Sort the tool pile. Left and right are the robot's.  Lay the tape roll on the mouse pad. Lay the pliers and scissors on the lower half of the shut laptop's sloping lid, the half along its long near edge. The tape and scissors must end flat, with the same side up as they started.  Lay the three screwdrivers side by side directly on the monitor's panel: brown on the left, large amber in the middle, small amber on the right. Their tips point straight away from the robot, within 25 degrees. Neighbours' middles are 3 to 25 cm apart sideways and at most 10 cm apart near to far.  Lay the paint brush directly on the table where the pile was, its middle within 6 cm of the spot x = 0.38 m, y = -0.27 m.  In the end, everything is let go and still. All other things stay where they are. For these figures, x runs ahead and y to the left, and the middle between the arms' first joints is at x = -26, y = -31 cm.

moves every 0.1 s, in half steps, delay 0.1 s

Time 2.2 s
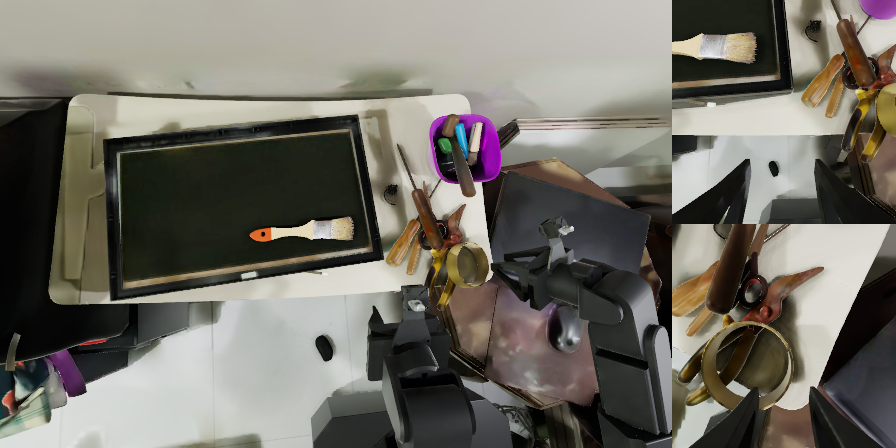C578 R591648261455583535585526546036e647633177 L535629242498582557600498507046e490619162

L488496503
L486496503
L488496503
L486496503
L488496503
L486496503
L488496503
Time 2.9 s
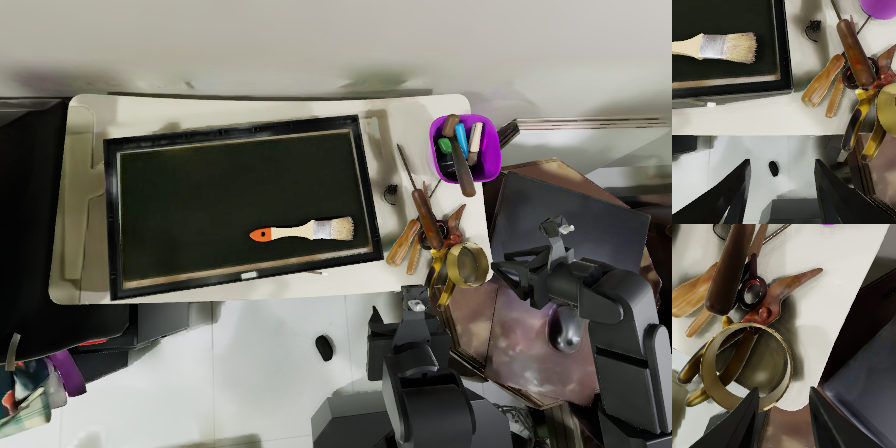C578 R591648261456583535585526546036e647633178 L535629242498582557600498507046e490619162

L486496503
L488496503
L486496503
L488496503
L486496503
L488496503
L486496503
L488496503
L486496503
R491514509 L488496503
R485528517502500498500 L486496503
R481538516 L488496503
R477538510500498498500 L486496503
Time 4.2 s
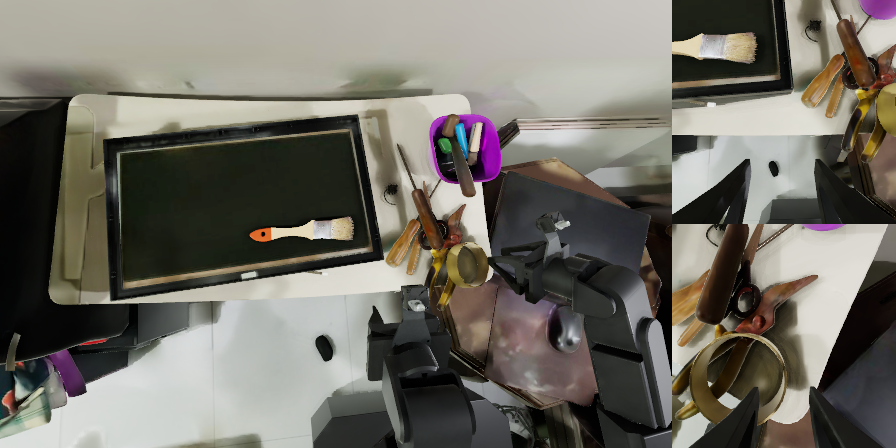C578 R590651264456582536585526545036e647632179 L535629242498582557600498507046e490619162

R481532508e499492510 L488496503
R482526502e501492510 L486496503
R484520501 L488496503
R492522503 L486496503
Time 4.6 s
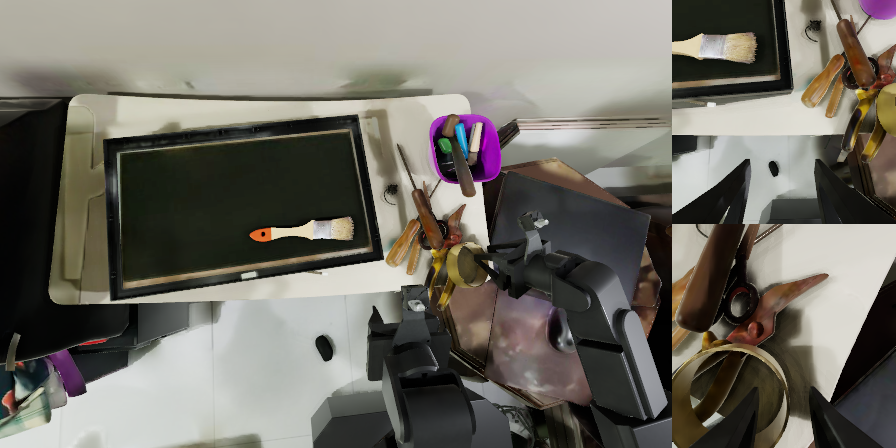C578 R587656266456582537585525546036e647630180 L535629242498582557600498507046e490619162

R492514501 L488496503
R492506497 L488496503
R490498497502500500495 L488496503
R488498497502500500495 L488496503
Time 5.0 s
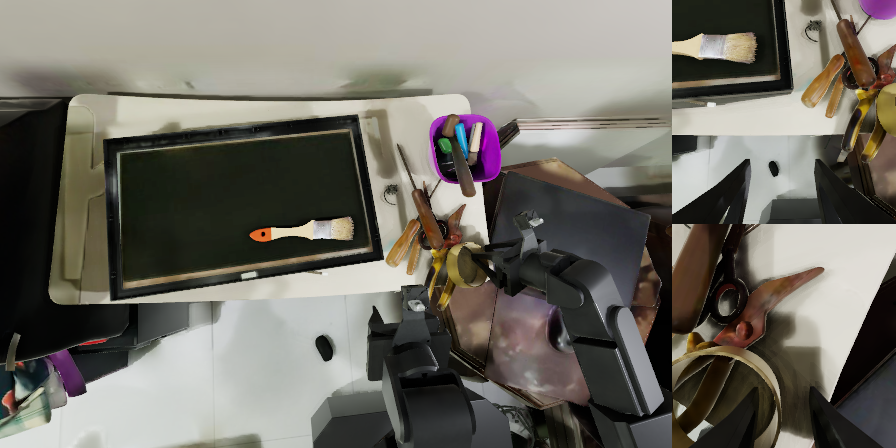C578 R588659266457582536586525545035e647630181 L535629242498582557600498507046e490619162

R488498495500498500490 L488496503
R488496495500498502490 L490498503
R488496497502498502490 L492500503
R488496497502498500490 L496500502
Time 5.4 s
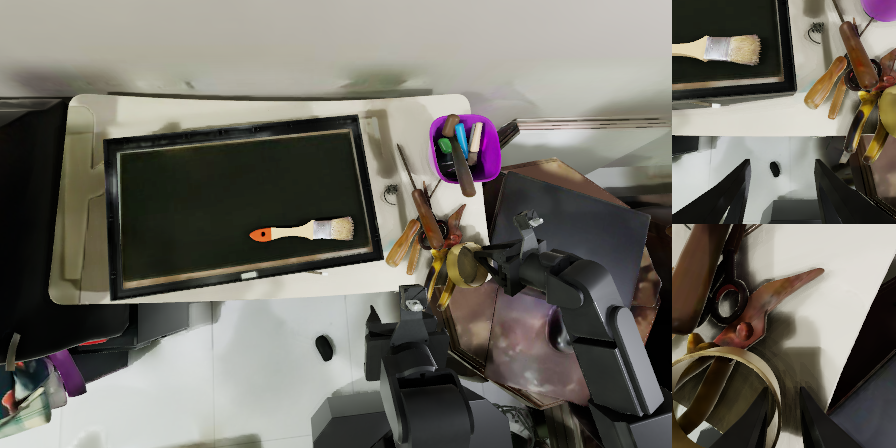C578 R588659267457582537586525545021e647630181 L534628242497582557600499507046e490618162

R490498497500498500491 L496500502
R488496497502498500493 L496500502
R490498497502498500495 L496500502
R488498495500498502495 L496502502
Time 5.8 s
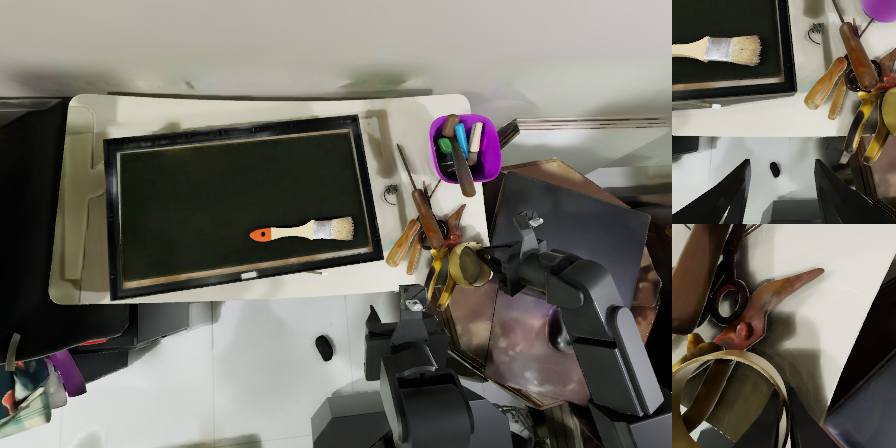C578 R588659267457582537586525545006e647630181 L534628242497582557600499507046e490618162

R490498497 L496502502
R490498497
R490498497500500500505
R499474490
R507448483
R511430483506498502500
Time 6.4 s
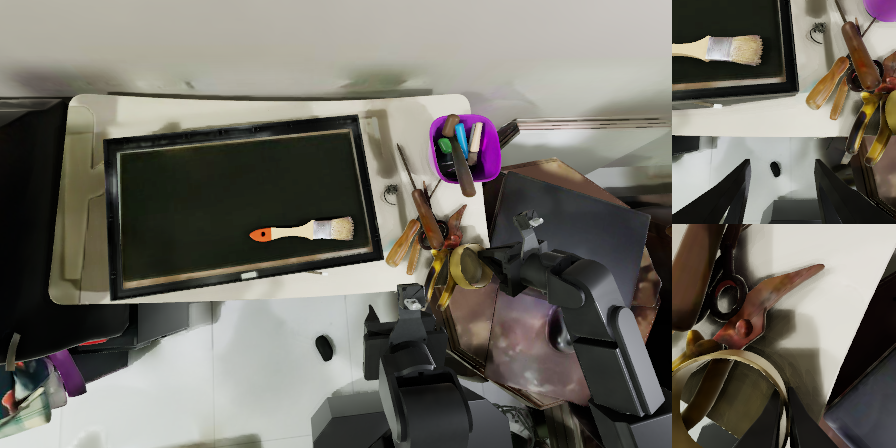C578 R588657265458584534586525545006e647630181 L534629242496582557600499508046e490618162

R513426485508498505500
R511456491506500504500e522500496
R504480494506502504500e516500497
R504496496
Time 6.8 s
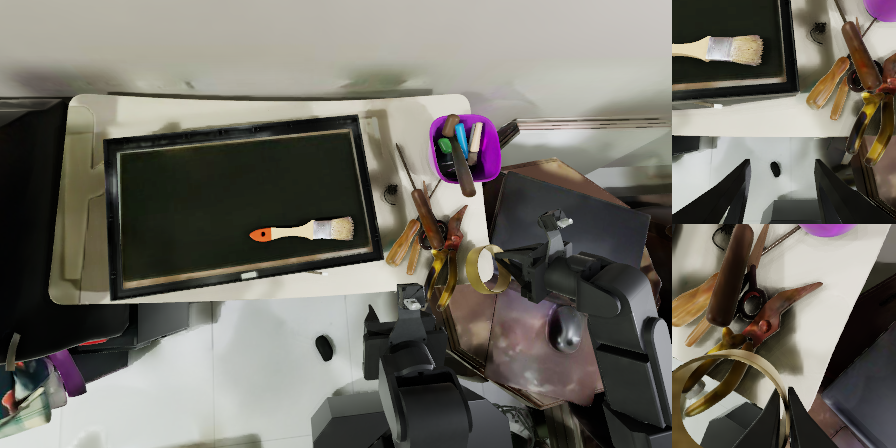C578 R591647264456583536585525545006e649630181 L534629242496582557600499508046e490618162

R493494493
R491494493
R491494493
R491494493
R491494493
R491494493
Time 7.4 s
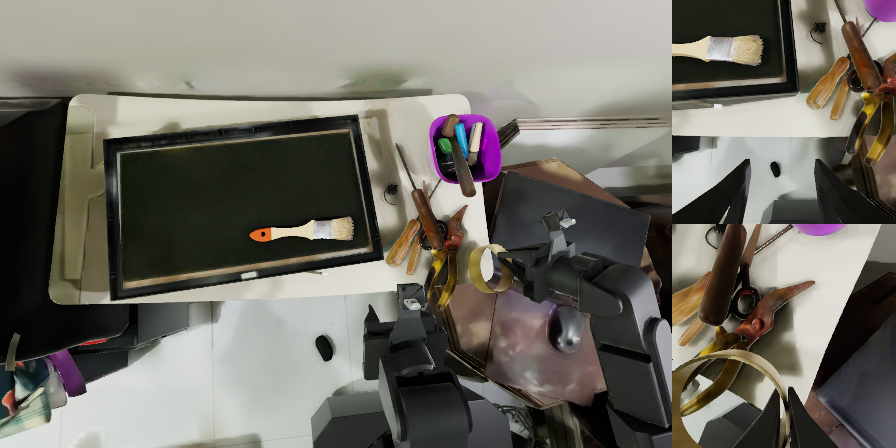C578 R592647264457583537586525545006e651629181 L534629242496582557600499508046e490618162

R492496495
R494500496
R496500498
R496500498
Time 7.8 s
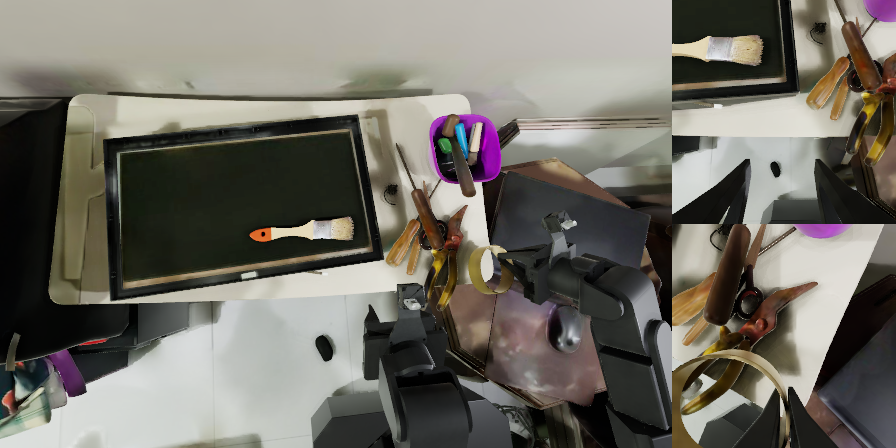C578 R591647263457582537586525546006e651630180 L534629242496582557600499508046e490618162

R496498498
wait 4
R515500483498498496500
R535502467499498492500
R565504441499500484500
R597508426500502476500 Le479468510
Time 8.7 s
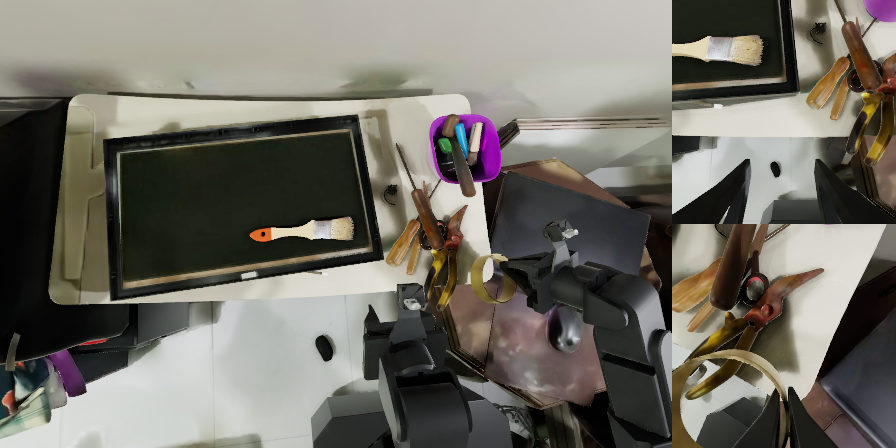C578 R594647258458584535585523547006e654632177 L534629242496582557600499508046e489617162

R605518416502502474500e607512441 Le475460514
R602526412502500474500e615502439 L494494498501502506500
R600548412500496472500 L523504510504500502500
R591564415500498476500 L548514522504498500500
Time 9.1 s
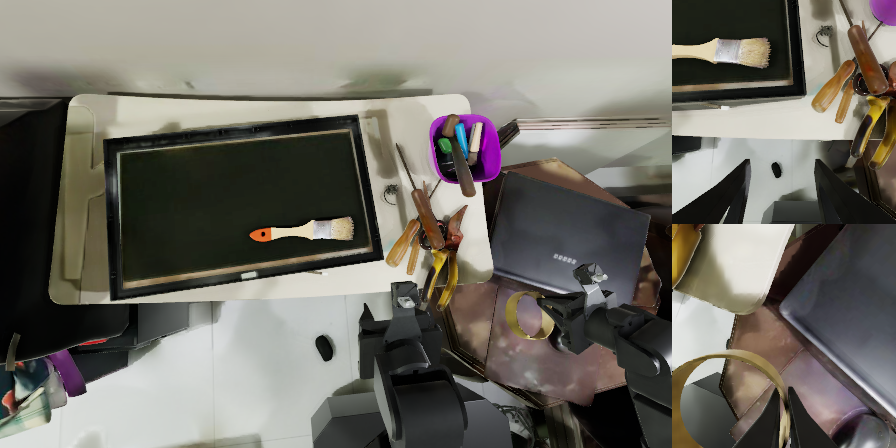C578 R614653242475591534589508545006e671635166 L532628243495582557600500510046e487613165

R570576428498498478500 L585522545506494500500e565494562
R563576441498500478500e564488453 L613528562508492499500e596496578
R541574467499500488500e548484474 L626532573510492503500
R532578481501498492500 L626540575508488501500
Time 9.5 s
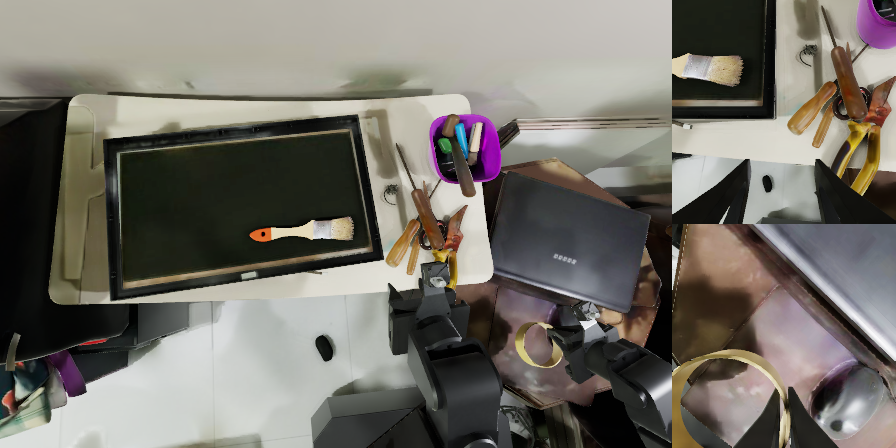C578 R626668229487593534589496545006e683636154 L544631253489577563598500517046e498612174

R517576489 L617554568504490500500
R515582489492502495500 L597550568506488502500
R512562497494502496500 L554548551502492502500
R514546501496502496500 L529546533
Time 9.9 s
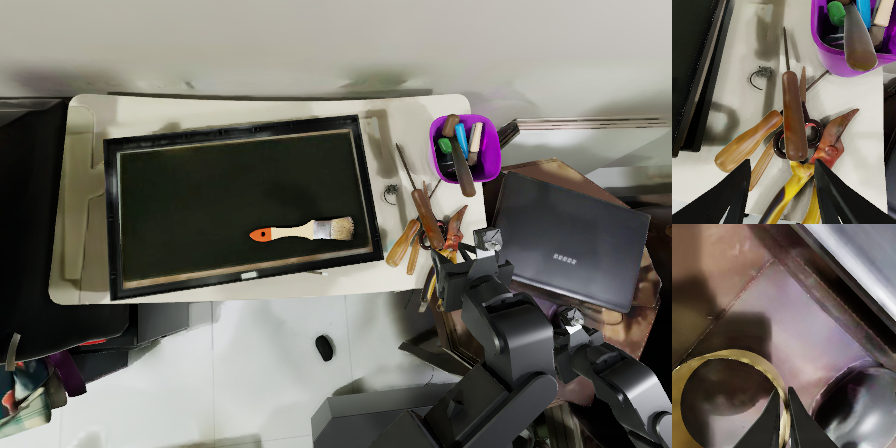C578 R628679227487593535589495546006e686636151 L564639267483572567597500524046e521615183

R508538501 L507526517
R506540499e498498506 L504516504496496498500
R504530498e498498506 L516504497
R506518499 L522498496
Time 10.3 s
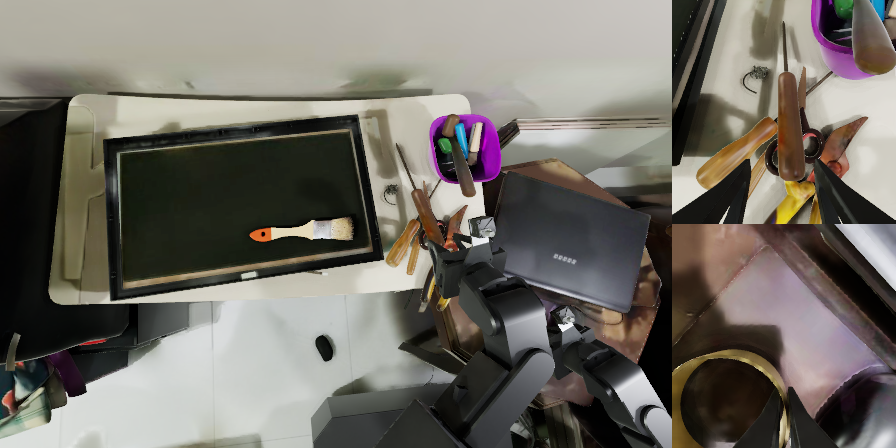C578 R629684227488593535588494546006e686636150 L563644270481573566596502526046e526616183

R510508503 L524498496
R508508505 L524498498
R510506505 L524498498
R510506505 L524498496
R510508505 L524498496
R508506505 L524498498
R508508505 L524498498
R510506505 L524498496
R510508505 L524498496
R510508505 L524498498
R508508505 L524498498
R510506505 L524498498
R510506505 L524498496
R510506505 L522498498
R508508505 L520498498
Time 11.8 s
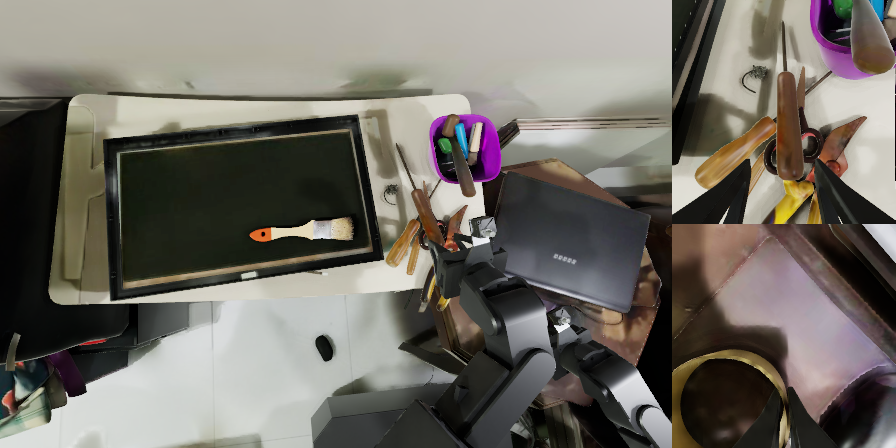C578 R629685227488593534588494547006e686636151 L564644270481573566596501526046e526616184

R508508505 L514500497
R508506503 L514500497
R506506500 L514500497
R506506502 L514500497
R506504502 L512500497
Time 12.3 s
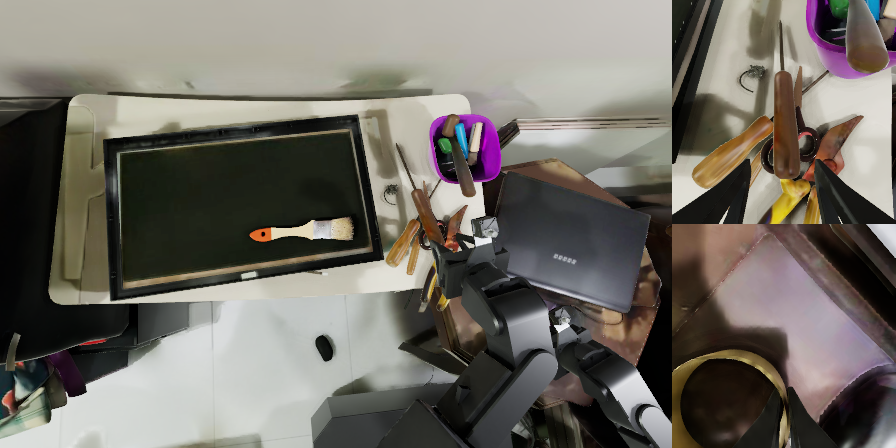C578 R629686227488593534588494547006e686636151 L564643270481573566597501526046e526616184

R506504502 L508500499
R506504502 L504500498
R506504504
R506504504498502500518 L497512514498498498500
R506506502498502500518 L492522529498496498500
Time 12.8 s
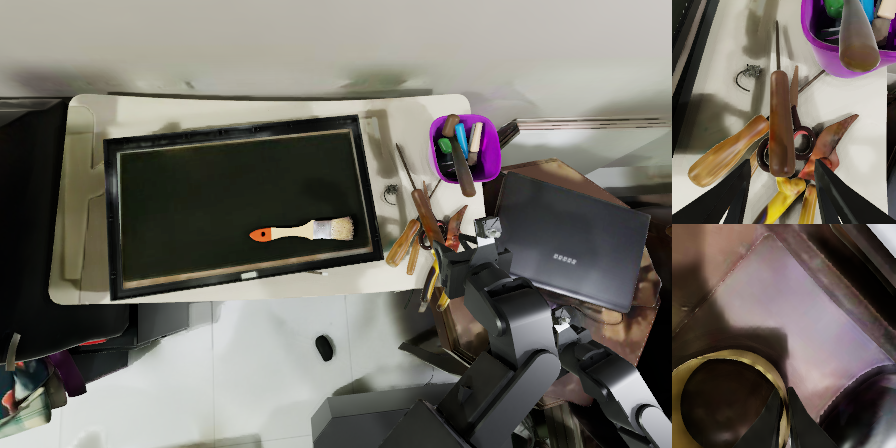C578 R629686227488593534588494546007e686636151 L565644271482573566597500526046e527616184

R506506500498502500513 L483530535498492500500
R504504500 L481530533498492502500
R504482502 L486528523498494502500
R504460502 L489526515
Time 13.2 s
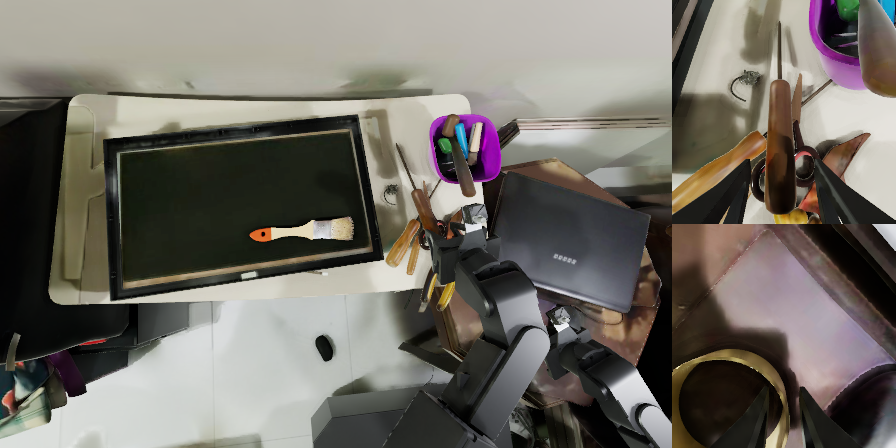C578 R630686226489594533589494546022e686636151 L563649276481573565596499529046e531615185

R500428506 L495522510
R493396511506500502500 L493522507
R500398520510500503500 L498514504
R502420518510500503500e528468526 L500506502
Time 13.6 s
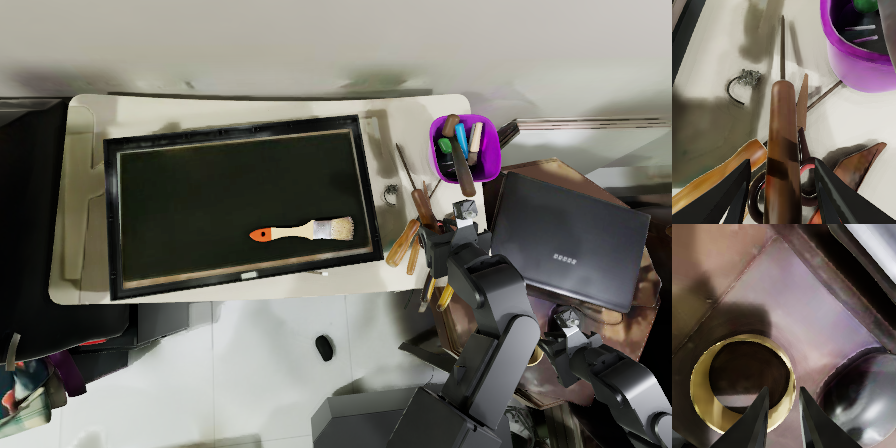C578 R628676225490595530589495546022e687635152 L562653278480573565595500530046e533615185

R505458510e522474520 L500502500500500500494
R507476507504496496500 L502500500500500500494
R500492502 L502500500500500500488
R498492502 L502500500500500500488
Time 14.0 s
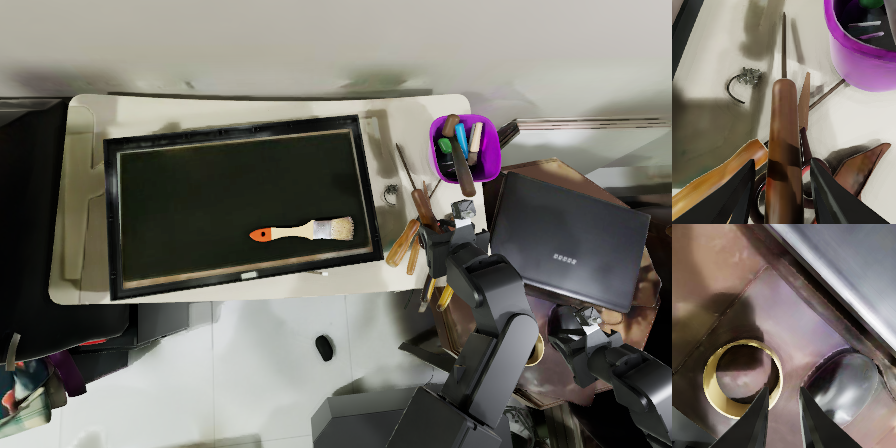C578 R630669227489594532589495545022e689632155 L562653279479573565595500530038e533615185

R498492502 L502500500500500500488
R498492502 L502500500500500500488
R498492502 L502500500500500500488
R498492502 L502500500500500500494
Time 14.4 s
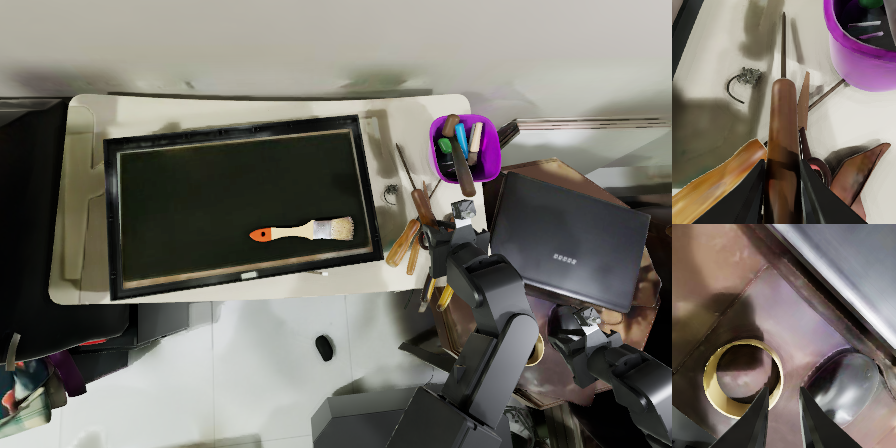C578 R630669226489594532589495545022e689632155 L562653279479573565595500530025e533615185

R498492502 L500500500500500500494
R500492502 L499484492500500500494
R502492504 L499466484500500500504
R502496502 L496438476
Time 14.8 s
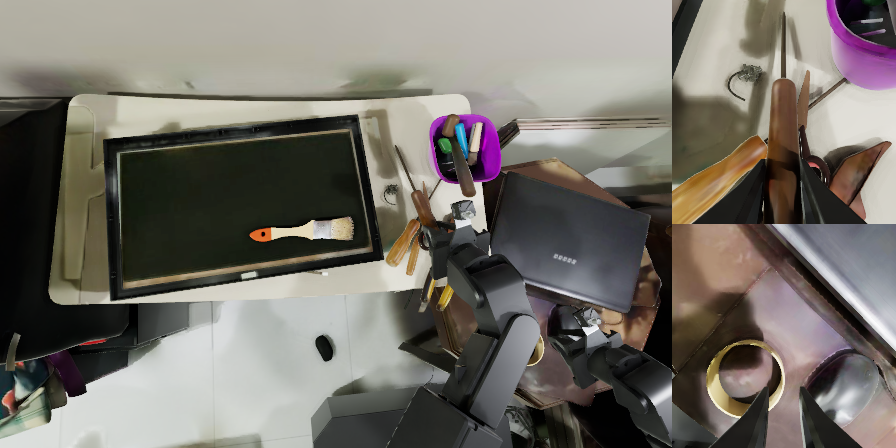C578 R629669227489594532589495545022e690631155 L563652277480575563595499531025e533615185

Re513482511 L486422471506504502500e446482503
Re517478515 L478428480508502503500e445478505
R506498502 L481436490508502505500
L492462495506504502500
